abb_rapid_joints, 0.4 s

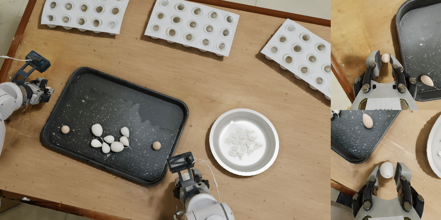R joints -103 -71 54 -113 -86 11 60, 316 -36 41, 50 28 -82, 50 -87 0, 39. L joints 73 -61 -89 -52 71 -38 -35, 501 452 29, 54 -20 -82, -34 -94 1, 23. Camera 140 -14 1111, 33 7 -94, 22 -97 0
T_ROB_R: MoveAbsJ [-103.3,-71.3,54.0,-113.2,-85.9,10.5,60.1], vmax, fine, tool0;
T_ROB_R: g_MoveTo 39.4;
T_ROB_L: MoveAbsJ [73.3,-61.3,-89.4,-51.6,71.4,-38.5,-35.3], vmax, fine, tool0;
T_ROB_L: g_MoveTo 23.1;

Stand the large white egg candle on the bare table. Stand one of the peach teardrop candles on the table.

T_ROB_R: MoveAbsJ [-104.2,-71.0,54.1,-111.6,-85.6,10.5,57.8], vmax, fine, tool0;
T_ROB_R: g_MoveTo 28.9;
T_ROB_L: MoveAbsJ [71.7,-61.1,-87.7,-47.5,72.9,-38.7,-31.7], vmax, fine, tool0;
T_ROB_L: g_MoveTo 12.8;
